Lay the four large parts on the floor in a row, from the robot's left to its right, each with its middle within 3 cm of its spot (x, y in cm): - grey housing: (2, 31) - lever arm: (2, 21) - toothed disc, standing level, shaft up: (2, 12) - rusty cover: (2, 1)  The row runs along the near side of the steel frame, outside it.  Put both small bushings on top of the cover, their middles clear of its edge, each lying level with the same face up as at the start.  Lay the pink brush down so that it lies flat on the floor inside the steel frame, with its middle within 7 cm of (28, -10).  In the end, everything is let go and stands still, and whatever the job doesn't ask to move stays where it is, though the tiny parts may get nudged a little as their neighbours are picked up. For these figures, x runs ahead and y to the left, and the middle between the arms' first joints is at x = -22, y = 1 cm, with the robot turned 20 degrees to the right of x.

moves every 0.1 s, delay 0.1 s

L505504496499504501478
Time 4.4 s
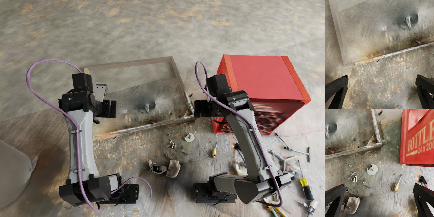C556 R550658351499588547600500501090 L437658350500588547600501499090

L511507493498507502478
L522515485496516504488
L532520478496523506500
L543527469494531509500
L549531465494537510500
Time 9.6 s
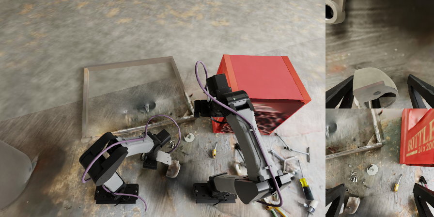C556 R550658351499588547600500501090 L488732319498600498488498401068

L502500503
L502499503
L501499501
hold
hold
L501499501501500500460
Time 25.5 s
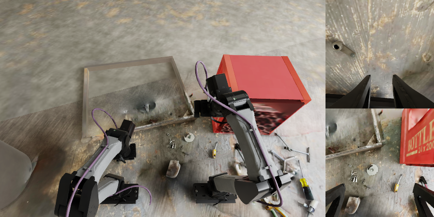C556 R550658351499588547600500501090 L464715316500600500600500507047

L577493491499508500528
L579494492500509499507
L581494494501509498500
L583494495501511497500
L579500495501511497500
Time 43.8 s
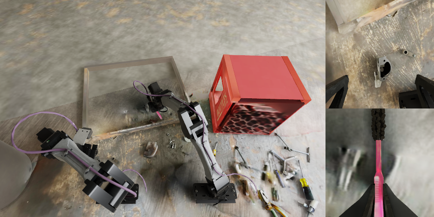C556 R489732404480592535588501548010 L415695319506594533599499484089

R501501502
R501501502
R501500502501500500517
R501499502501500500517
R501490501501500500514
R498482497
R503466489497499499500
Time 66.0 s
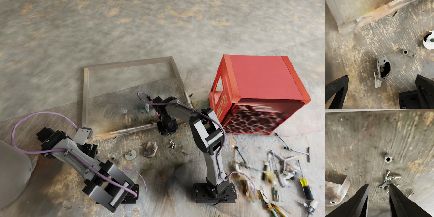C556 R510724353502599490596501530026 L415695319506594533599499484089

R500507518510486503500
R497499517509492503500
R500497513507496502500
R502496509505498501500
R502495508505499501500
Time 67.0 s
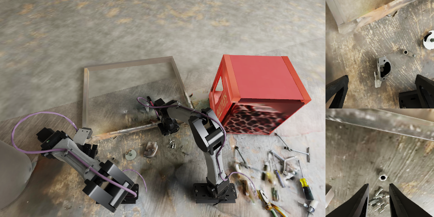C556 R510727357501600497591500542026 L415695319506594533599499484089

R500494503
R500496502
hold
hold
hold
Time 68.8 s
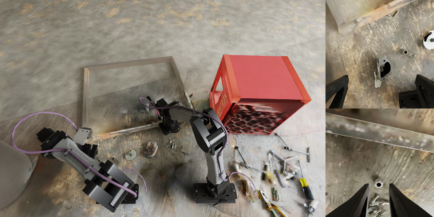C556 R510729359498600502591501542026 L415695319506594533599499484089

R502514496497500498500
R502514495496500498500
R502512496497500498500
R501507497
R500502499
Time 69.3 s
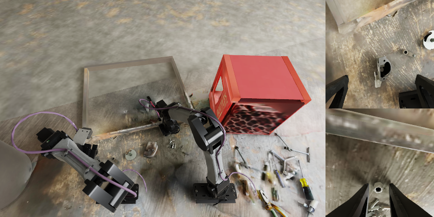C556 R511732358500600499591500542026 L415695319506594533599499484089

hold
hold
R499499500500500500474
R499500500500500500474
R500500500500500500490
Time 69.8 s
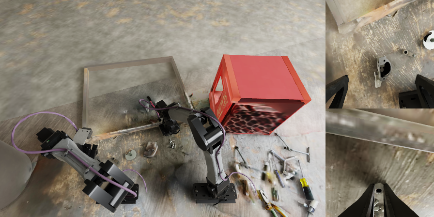C556 R511732358500600499591500542011 L415695319506594533599499484089

R500500500500500500490
R500500500500500500490
R500497499
R500494500
R500481500
R500468500
R482458490
R466451479
R449457465
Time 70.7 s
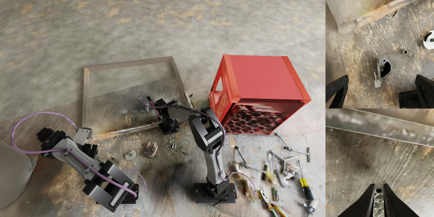C556 R508726356501600498591500542011 L415695319506594533599499484089

R440467455
R449484459500503501490
R459496467500505501490
R477508482500506500490
R488516492499506500490
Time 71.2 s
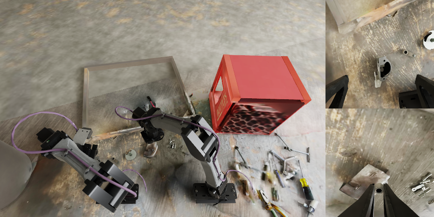C556 R487721340500600499589500546011 L415695319506594533599499484089

R494515500500505500490
R496513501500504501490
R498510501
R499508500
R499505500
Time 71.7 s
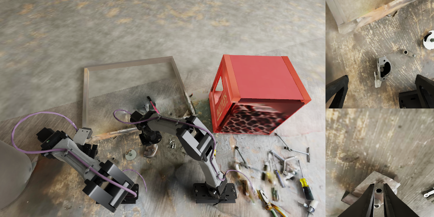C556 R486726341501600499591500542011 L415695319506594533599499484089

R499503500
R499502500
R500502499
R500502499
hold
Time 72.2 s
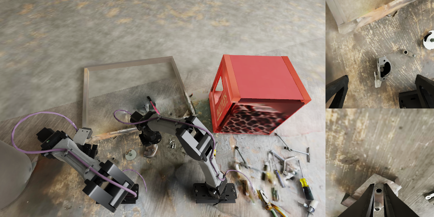C556 R486726341500600499591500542011 L415695319506594533599499484089

hold
hold
R500497499500500500514
R500493499500499500511
R501480499500499500508
R502466500
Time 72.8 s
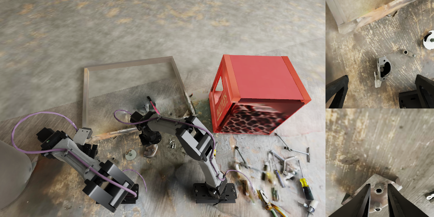C556 R486726340501600499591500541022 L415695319506594533599499484089

R514451494
R526440488
R539439480502499502540
R547445478501499501540
R541461481500499500540
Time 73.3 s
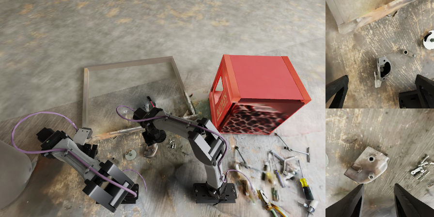C556 R495710335499600500591501541060 L415695319506594533599499484089

R533474485500499499529
R520484491500498499520
R512488495500498500506
R506490499
R504490500
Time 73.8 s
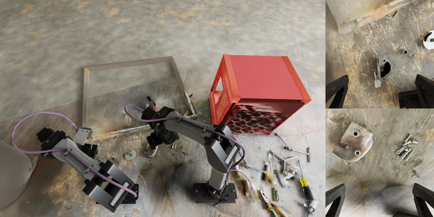C556 R502706332501600498591500541089 L415695319506594533599499484089

R504490499
R504490499
R503491499
R502493500
R501497500
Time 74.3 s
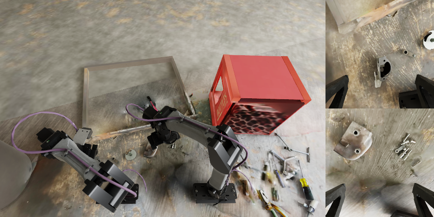C556 R503703332500600499591501542089 L415695319506594533599499484089

hold
hold
hold
hold
hold
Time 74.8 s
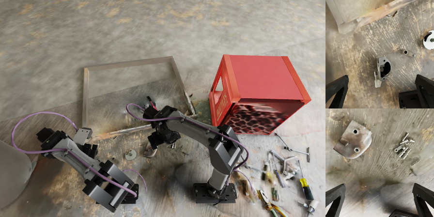C556 R503703331500600499591500542089 L415695319506594533599499484089

hold
hold
hold
hold
hold
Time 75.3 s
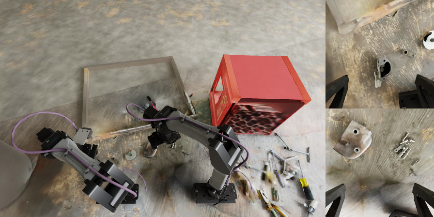C556 R503703331500600499591500542089 L415695319506594533599499484089

hold
hold
hold
hold
hold
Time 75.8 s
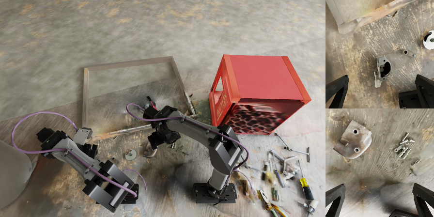C556 R503703331500600499591500542089 L415695319506594533599499484089

done
